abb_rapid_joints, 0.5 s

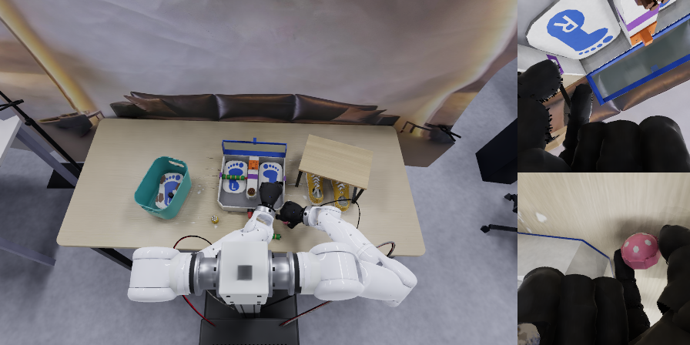R joints -94 -37 57 -99 -86 -30 -13, 316 -164 16, -13 16 -98, -77 -64 0, 29, tips -44 -126 197, -23 -159 195, -42 -128 96, -29 -131 86, -8 -124 84. L joints 82 -85 -29 -85 113 38 -15, 424 -109 107, 46 -29 -84, 87 -3 49, 21, tips -12 139 198, -9 162 183, -28 134 93, -16 135 89, 2 128 78. Camera -147 -24 1279, 49 -2 -87, -2 -100 1
T_ROB_R: MoveAbsJ [-94.3,-37.3,57.0,-99.4,-85.8,-29.8,-12.8], vmax, fine, tool0;
T_ROB_R: g_MoveTo 28.9;
T_ROB_R: Set_thumb [-43.8,-126.1,196.6];
T_ROB_R: Set_index [-22.8,-159.2,195.5];
T_ROB_R: Set_middle [-42.1,-127.9,96.2];
T_ROB_R: Set_ring [-28.7,-131.1,86.1];
T_ROB_R: Set_little [-8.0,-123.9,83.5];
T_ROB_L: MoveAbsJ [81.6,-85.3,-29.5,-85.3,112.8,37.8,-15.1], vmax, fine, tool0;
T_ROB_L: g_MoveTo 21.1;
T_ROB_L: Set_thumb [-12.2,138.8,198.1];
T_ROB_L: Set_index [-8.5,161.8,183.2];
T_ROB_L: Set_middle [-28.3,133.9,93.0];
T_ROB_L: Set_ring [-16.0,135.4,89.3];
T_ROB_L: Set_little [2.2,127.9,77.9];

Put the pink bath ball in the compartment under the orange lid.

T_ROB_R: g_MoveTo 0.0;
T_ROB_R: Set_index [-23.1,-159.7,195.7];
T_ROB_R: Set_little [-8.1,-124.0,83.5];
T_ROB_L: MoveAbsJ [79.0,-82.2,-29.7,-86.7,112.6,31.8,-15.6], vmax, fine, tool0;
T_ROB_L: g_MoveTo 23.3;
T_ROB_L: Set_thumb [-11.4,139.5,197.8];
T_ROB_L: Set_index [-8.2,161.0,182.7];
